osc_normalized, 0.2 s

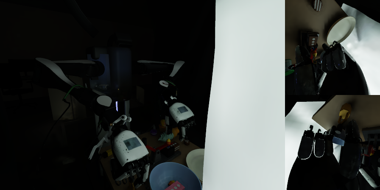R 528 -189 65, 2 57 -82, -100 4 0, 34, tips 49 100 62, 51 41 68, 27 74 -2, 39 71 -18, 48 69 -36. L 455 78 78, 4 -43 -90, 100 7 1, 43, tips 32 -114 65, 36 -37 73, 25 -74 9, 40 -72 -4, 57 -69 -15. Camera 821 -345 411, -81 53 -25, 55 84 0

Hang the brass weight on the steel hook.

[0.002, 0.002, -0.011, 0.007, 0.001, -0.013, 1.00, 0.001, -0.036, -0.008, 0.002, 0.021, -0.009, 0.000, 0.000, 0.000, 0.000, 0.000, 0.000, 0.000, 0.000, 0.000, 0.000, 0.000, 0.000, 0.000, 0.000, 0.000, 0.01, 0.000, 0.000, 0.000, 0.000, 0.000, 0.000, 0.000, 0.000, 0.000, 0.000, 0.000, 0.000, 0.000, 0.000, 0.000]
